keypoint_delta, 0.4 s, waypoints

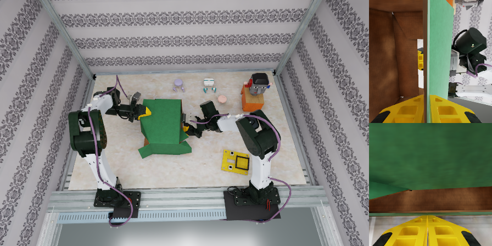R -12 915 473, -82 57 3, 5 3 100, 0. L -182 807 508, 94 34 6, 34 -94 -2, 2. Camera 956, -1 87 49, 100 1 0

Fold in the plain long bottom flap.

R511488503498496498497496498 L500500500499504501502496501
